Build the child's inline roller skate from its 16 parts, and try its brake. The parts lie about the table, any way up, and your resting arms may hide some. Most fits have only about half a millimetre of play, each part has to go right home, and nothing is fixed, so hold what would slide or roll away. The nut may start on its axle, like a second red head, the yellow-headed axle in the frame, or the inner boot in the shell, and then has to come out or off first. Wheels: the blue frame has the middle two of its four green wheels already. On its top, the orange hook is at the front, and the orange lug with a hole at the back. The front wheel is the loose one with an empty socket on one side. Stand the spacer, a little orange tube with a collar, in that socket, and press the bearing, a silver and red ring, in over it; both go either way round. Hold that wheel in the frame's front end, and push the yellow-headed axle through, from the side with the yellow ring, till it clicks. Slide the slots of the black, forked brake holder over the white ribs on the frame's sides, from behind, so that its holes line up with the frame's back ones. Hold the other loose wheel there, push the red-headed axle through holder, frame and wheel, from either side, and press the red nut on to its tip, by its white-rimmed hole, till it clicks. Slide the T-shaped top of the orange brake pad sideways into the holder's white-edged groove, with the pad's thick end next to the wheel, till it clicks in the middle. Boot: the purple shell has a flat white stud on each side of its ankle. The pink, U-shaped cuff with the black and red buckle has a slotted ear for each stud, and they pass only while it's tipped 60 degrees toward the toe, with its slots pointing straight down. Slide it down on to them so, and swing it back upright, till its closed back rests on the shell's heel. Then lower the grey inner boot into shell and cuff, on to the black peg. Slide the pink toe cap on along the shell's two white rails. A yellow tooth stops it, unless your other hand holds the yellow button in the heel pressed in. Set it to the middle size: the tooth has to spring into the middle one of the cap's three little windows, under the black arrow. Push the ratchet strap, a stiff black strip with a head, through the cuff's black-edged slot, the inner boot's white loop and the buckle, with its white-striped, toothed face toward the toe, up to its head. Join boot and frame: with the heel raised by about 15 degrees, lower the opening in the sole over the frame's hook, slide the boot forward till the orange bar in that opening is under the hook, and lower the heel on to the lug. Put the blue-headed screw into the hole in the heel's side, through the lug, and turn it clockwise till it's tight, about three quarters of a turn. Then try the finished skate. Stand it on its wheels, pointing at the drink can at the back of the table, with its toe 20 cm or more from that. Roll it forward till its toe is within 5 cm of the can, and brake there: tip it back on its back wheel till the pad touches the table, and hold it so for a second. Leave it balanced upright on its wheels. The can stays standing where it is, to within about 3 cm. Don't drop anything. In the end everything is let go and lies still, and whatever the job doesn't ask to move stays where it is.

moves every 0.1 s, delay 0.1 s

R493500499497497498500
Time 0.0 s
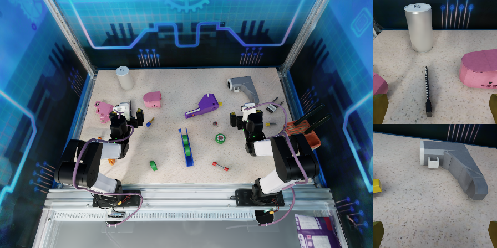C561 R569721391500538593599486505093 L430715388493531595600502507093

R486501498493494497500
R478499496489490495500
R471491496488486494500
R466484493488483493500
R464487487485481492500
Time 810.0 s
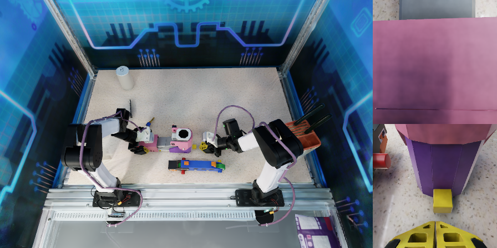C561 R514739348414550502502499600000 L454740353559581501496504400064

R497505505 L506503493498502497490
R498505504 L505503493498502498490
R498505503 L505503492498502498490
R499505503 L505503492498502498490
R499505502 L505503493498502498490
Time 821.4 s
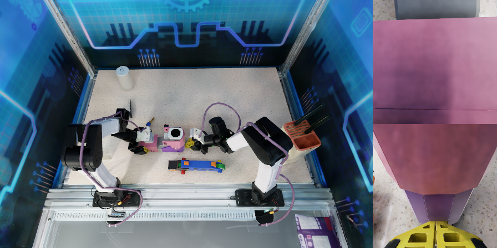C561 R499734351411545503503500600000 L454740353559581501496504400064

L505503493498502498490
L505503493498502498490
R501501499 L505503493498502498490
R501501498 L505503493498502498490
R501501498 L505503493498502498490
R501501498 L505503492498502498490
R501501498 L505503492498502498490
R501501498 L505503493498502498490
R500501498 L505503493498502498490
R499501498 L505503493498502498490
R498501498 L505503493498502498490
R498501499 L505503493498502498490
R497501500 L505503493498502498490
R496501500 L505503492498502498490
R495501500 L505503493498502498490
R494501500 L505503493498502498490
R493501501 L505503492498502498490
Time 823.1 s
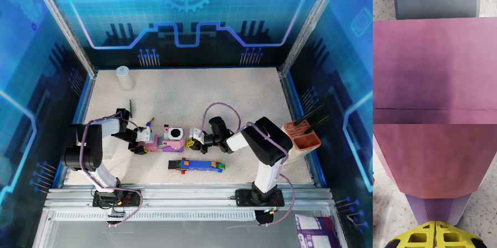C561 R498734351411545503503499600000 L454740353559581501496504400064

R493501502 L505503493498502498490
R493502503 L505503492498502498490
R493502504 L505503492498502498490
R492502504 L505503493498502498490
R491502504 L505503493498502498490
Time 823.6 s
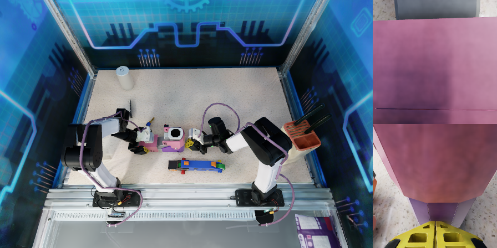C561 R497734350410545502502500600000 L454740353559581501496504400064

R492502504 L505503493498502498490
R492502504 L505503493498502498490
R493502505 L505503493498502498490
R493502505 L505503492498502498490
R493502505 L505503492498502498490
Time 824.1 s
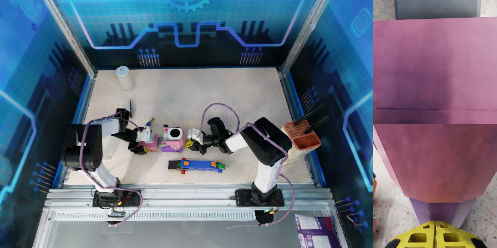C561 R497734350411545502502500600000 L454740353559581501496504400064

R494501505 L505503493498502498490
R496499505 L505503492498502498490
R498498504 L505503493498502498490
R499498503 L505503493498502498490
R499498503 L505503493498502498490
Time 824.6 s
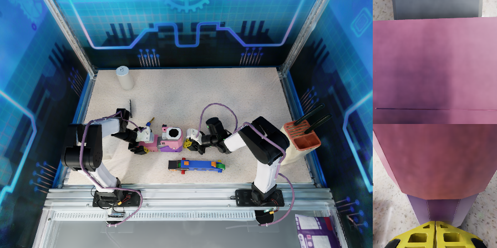C561 R496735350411545502503500600000 L454740353559581501496504400064

R499498502 L505503493498502498490
R499498502 L505503493498502498490
R499498502 L505503493498502498490
R499498502 L505503493498502498490
R499498502 L505503493498502498490
R499498502 L505503492498502498490
R499498502 L505503492498502498490
R499498502 L505503492498502498490
R499498501 L505503493498502498490
R499498501 L505503492498502498490
R503497501 L505503492498502498509
R507496501 L505503492498502498500
R512492500 L505503493498502498514
R516488499 L505503492498502498500
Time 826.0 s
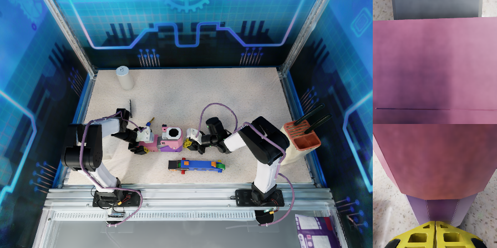C561 R496735351411545503503500600000 L454740353559581502496505400067

R521483495 L504501494498502498500
R525482490 L503498497499501498495
R526485485496497498500 L502498498
R527491481494497497500 L502498498
R522500479492496497500 L502498498499500498520
